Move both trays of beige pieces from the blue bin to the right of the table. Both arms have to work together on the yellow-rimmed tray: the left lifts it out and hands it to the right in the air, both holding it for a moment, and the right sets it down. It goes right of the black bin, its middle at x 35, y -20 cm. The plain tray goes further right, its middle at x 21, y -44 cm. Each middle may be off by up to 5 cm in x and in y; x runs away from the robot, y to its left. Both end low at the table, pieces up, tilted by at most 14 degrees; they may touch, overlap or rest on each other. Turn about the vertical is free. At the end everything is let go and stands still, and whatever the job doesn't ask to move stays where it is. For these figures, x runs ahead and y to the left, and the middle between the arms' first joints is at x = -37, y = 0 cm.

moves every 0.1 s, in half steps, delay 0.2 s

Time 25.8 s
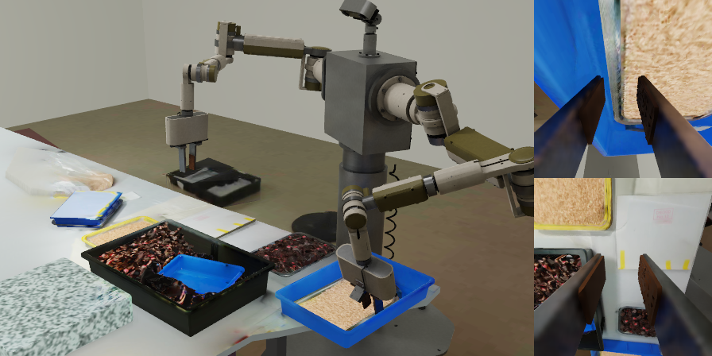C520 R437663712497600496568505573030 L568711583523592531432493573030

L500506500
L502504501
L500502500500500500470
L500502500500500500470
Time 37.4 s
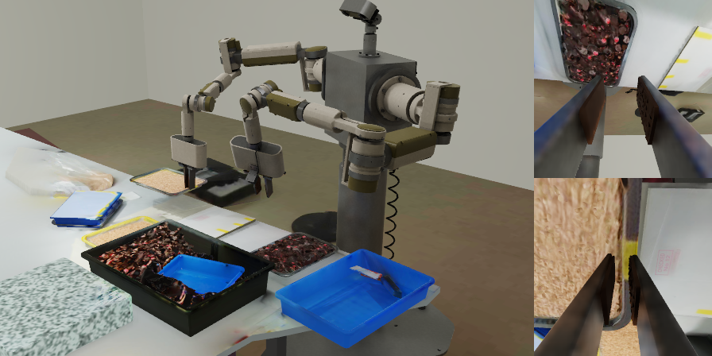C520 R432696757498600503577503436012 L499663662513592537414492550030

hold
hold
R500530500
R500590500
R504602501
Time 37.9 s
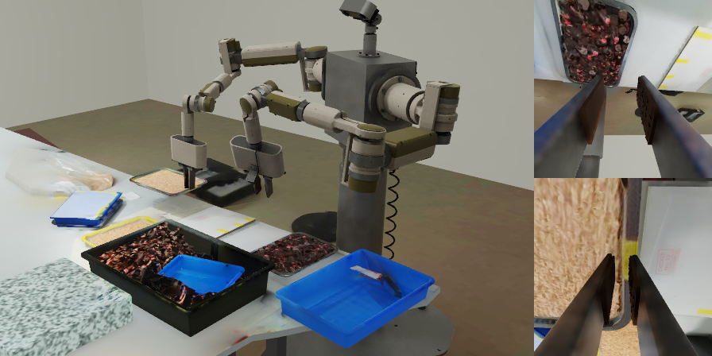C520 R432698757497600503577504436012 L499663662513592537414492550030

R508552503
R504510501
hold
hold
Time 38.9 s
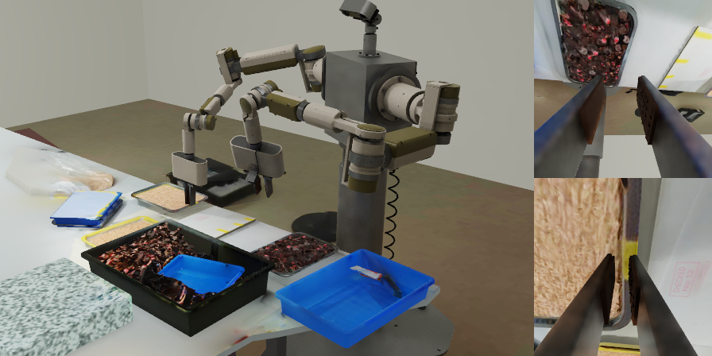C520 R432712757498600502577503436012 L499663662513592537414492550030

R500508500
R500504500500500500519
R502500501500500500519
R500500500500500500510
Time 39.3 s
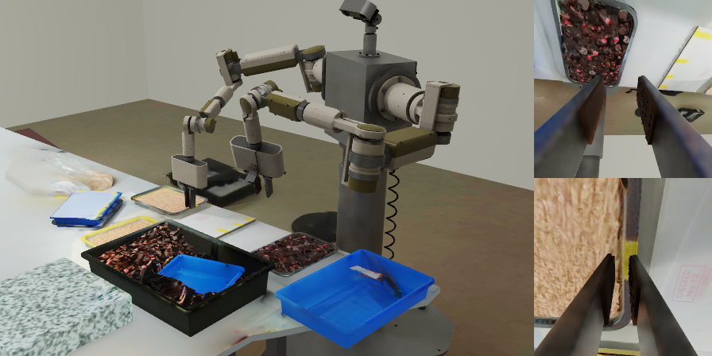C520 R432714757498600502577503436019 L499663662513592537414492550030

hold
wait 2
R502486501
R502472501
R508444501
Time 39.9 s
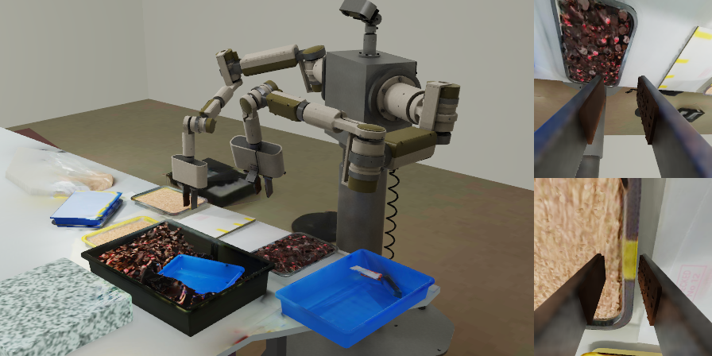C520 R432713757498600502577503436030 L499663662513592537414492550030

R513420505
R512414507
R512414507
R515412505
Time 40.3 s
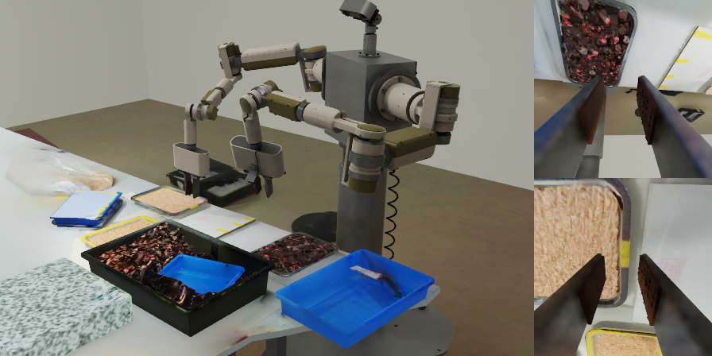C520 R435699758498600502577503437030 L499663662513592537414492550030

R515412505
R508450503
R498486499
hold
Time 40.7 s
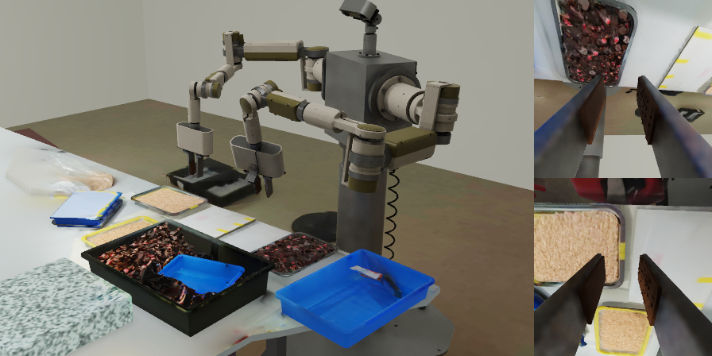C520 R438683759498600502577503437030 L499663662513592537414492550030

hold
hold
hold
hold
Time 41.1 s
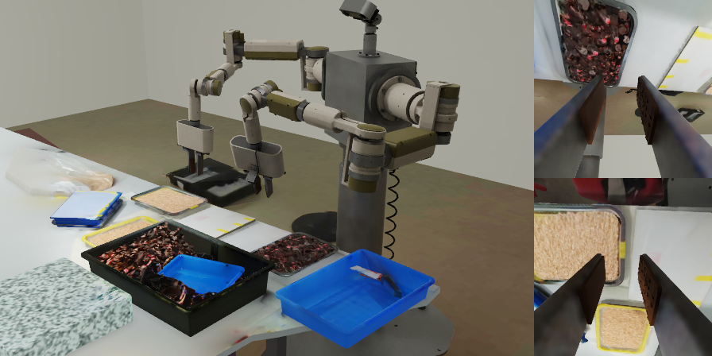C520 R438683759498600502577503437030 L499663662513592537414492550030

hold
hold
hold
hold
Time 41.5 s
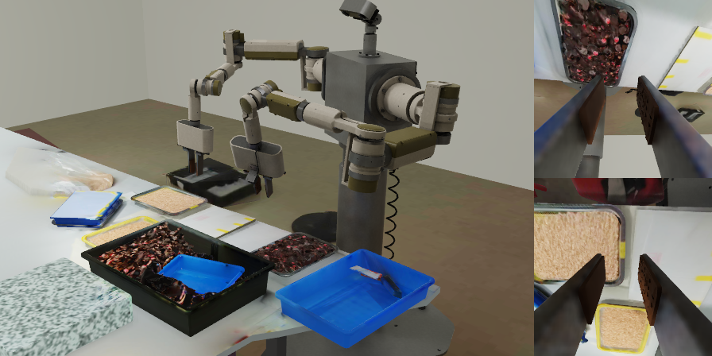C520 R438683759498600502577503437030 L499663662513592537414492550030

hold
hold
hold
hold
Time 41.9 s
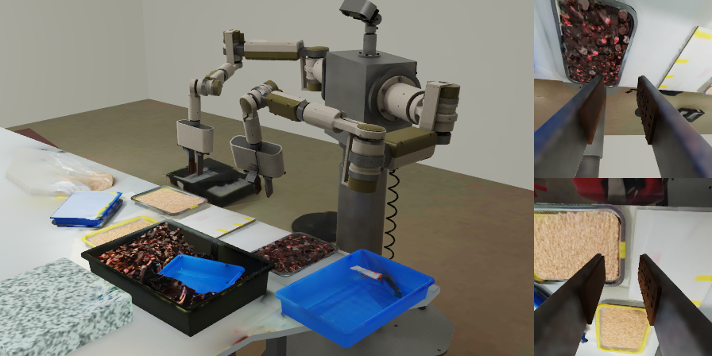C520 R438683759498600502577503437030 L499663662513592537414492550030

done
